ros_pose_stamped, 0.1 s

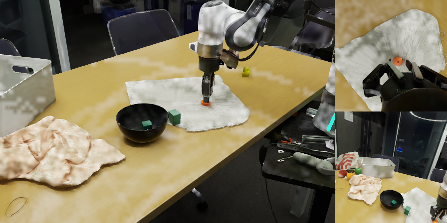R 444 142 35, -2 -1 -100, -20 98 0, 54. Camera 122 1175 606, 37 -78 -51, -90 -43 0
pose: {position: {x: 0.4440, y: 0.1423, z: 0.0355}, orientation: {x: 0.099, y: -0.995, z: 0.003, w: 0.011}}
gripper: {position: 0.0545}

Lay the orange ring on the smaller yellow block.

pose: {position: {x: 0.4484, y: 0.1443, z: 0.0234}, orientation: {x: 0.097, y: -0.995, z: -0.001, w: 0.001}}
gripper: {position: 0.0551}
